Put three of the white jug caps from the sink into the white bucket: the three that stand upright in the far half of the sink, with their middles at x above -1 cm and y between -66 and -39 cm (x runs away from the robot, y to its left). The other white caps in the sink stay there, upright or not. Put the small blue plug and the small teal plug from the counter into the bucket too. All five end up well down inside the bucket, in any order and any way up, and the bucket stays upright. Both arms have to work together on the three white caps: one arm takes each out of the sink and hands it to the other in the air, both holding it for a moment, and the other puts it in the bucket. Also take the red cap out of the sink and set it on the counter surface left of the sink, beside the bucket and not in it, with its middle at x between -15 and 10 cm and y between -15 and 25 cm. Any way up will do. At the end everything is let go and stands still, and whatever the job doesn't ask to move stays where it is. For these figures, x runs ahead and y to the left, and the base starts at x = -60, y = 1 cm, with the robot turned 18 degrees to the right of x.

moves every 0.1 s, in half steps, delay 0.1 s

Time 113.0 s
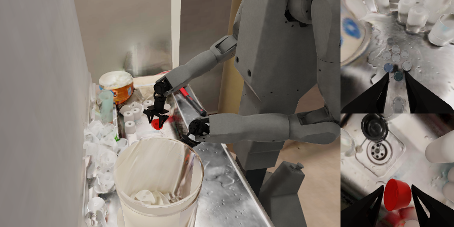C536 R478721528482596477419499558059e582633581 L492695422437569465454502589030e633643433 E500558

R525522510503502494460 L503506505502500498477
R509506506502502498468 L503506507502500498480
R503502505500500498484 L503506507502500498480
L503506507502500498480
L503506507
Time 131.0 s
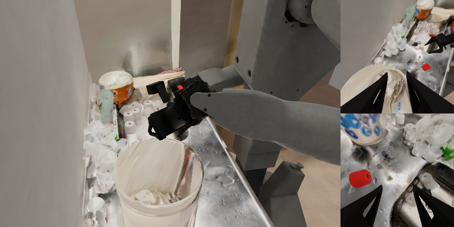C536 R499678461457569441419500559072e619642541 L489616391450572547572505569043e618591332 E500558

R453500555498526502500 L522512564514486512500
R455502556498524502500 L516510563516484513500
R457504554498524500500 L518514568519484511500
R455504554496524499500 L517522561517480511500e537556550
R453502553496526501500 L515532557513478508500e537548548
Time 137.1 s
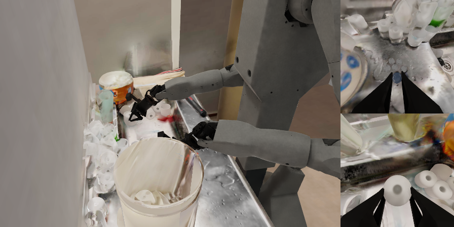C536 R446703524428569497501506600049e591646533 L490678419427569503501496600020e630634379 E500558

R561440457470482509490 L511376494499528516490
R561446459472482510490 L512378498499528516490
R556444456472480512490e559492536 L512376498499528518490
R552440456470480511490e551490534 L511376496499528518490
R544438452470480507490 L511376496499530516490
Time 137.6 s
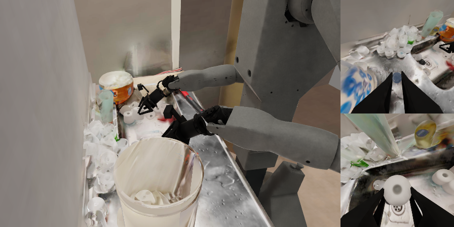C536 R459687511425557466483532593049e607645538 L492648419422558525527496596020e632620359 E500558

R537434443471480505490 L509376493497530516490
R527428431469480503490 L504388472493532509490
R518422424469478501490 L503400458489536502490
R509432431474480500490 L495432442485532496490
R497440441480484499490 L490450436483526493490e464392423
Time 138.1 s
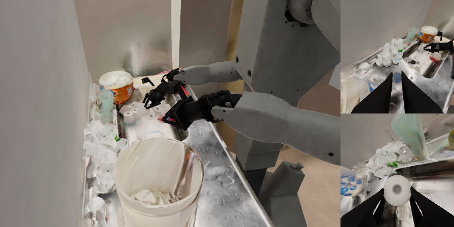C536 R467670496432542439466555576049e611644542 L495624416429554545552498585020e628601340 E500558

R492442446482486497490 L485464429481522491490e464396434
R494460461488492500490 L488478449487512494490e474428457
R496458459488492500490e480502511 L485486453486510496490
R499454453484490497490e475502514 L489492456487514492490
R500448449484486497490 L485496439484516487490
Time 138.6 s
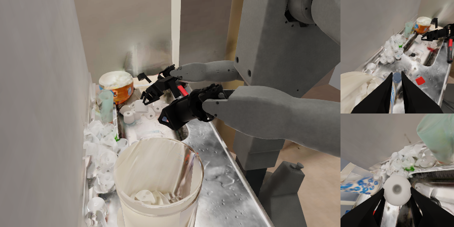C536 R467659483440534427460566563049e606645540 L493618404442564551566500575020e621583328 E500558

R490458472492492501490 L482486450486508496490
R495454469490494500490 L477480452486508498490
R503448456486492500490e478502509 L487490455487514492490
R507440444484490499490e473500514 L483494439483516489490e470462487
R501462468492492501490 L478482450486508498490e478468488
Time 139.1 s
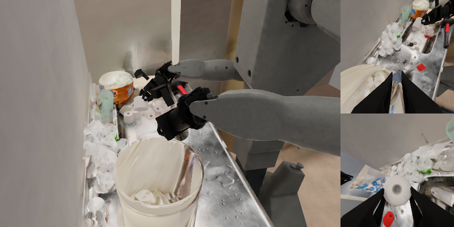C536 R468647472447526419456574552049e602645540 L492620393457575550575499566020e616574324 E500558

R495458483493496503490 L479476452486510498490
R502458474492494501490e481500515 L483482453489512494490
R507454469490494500490e480498521 L481490454489510494490
R506460473493494503490 L482486463490508496490
R498472488 L485486477494506499490
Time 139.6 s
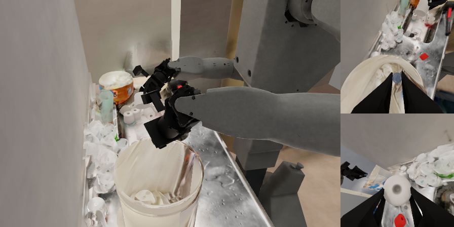C536 R470637464453519414453577543049e597645544 L489618381467582546581500558020e610570323 E500558

R500478488496498501490e483496528 L489490482494504501490
R502480488e479494541 L491494482494504499490
R503482492 L492496487496504499490
R496484499500500502490 L490492486496504501490
R501484492e483496528 L492494489
